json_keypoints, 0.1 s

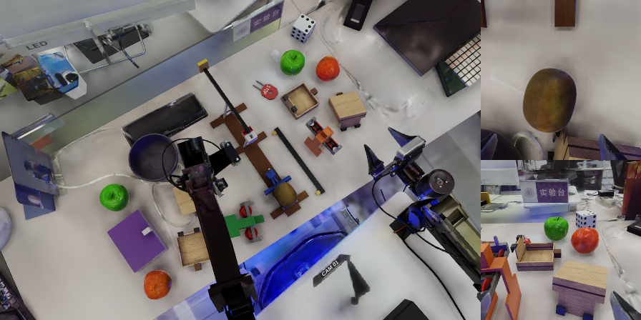R 244 -320 144, 99 -8 -10, -8 -100 -4, 84. L 499 91 88, 25 -20 -95, -96 10 -27, 77. Camera 277 158 1062, 17 -16 -97, -63 -77 1
{"right": {"points": [125.4, -310.4, 156.7, 248.7, -268.3, 146.2, 240.1, -371.6, 142.3]}, "left": {"points": [468.7, 114.7, 202.0, 452.1, 95.5, 75.0, 545.2, 85.8, 101.6]}}

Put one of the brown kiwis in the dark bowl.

{"right": {"points": [125.4, -310.4, 156.8, 248.7, -268.2, 146.2, 240.1, -371.6, 142.3]}, "left": {"points": [477.0, 109.4, 176.2, 459.7, 89.5, 49.4, 553.3, 79.9, 75.7]}}
